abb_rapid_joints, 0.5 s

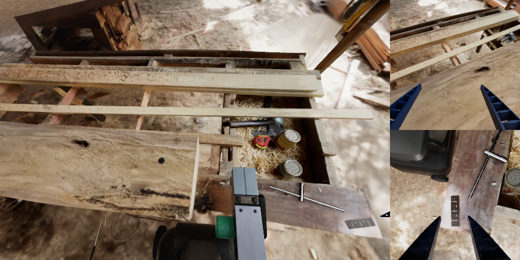R joints -42 -114 98 -91 30 -48 -59, 120 -499 97, -6 34 -94, 99 17 0, 45. L joints 40 60 63 -94 -56 -81 -29, 247 510 326, 70 -40 -59, -48 -88 2, 101. Camera 134 2 599, 46 8 -88, 6 -100 -6
T_ROB_R: MoveAbsJ [-42.4,-113.7,97.7,-91.3,29.9,-47.8,-59.0], vmax, fine, tool0;
T_ROB_R: g_MoveTo 45.1;
T_ROB_L: MoveAbsJ [40.5,59.5,62.9,-93.8,-56.4,-80.7,-29.3], vmax, fine, tool0;
T_ROB_L: g_MoveTo 101.0;

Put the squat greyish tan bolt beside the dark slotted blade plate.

T_ROB_R: MoveAbsJ [-45.9,-106.6,93.7,-89.7,31.5,-50.7,-53.6], vmax, fine, tool0;
T_ROB_R: g_MoveTo 46.2;
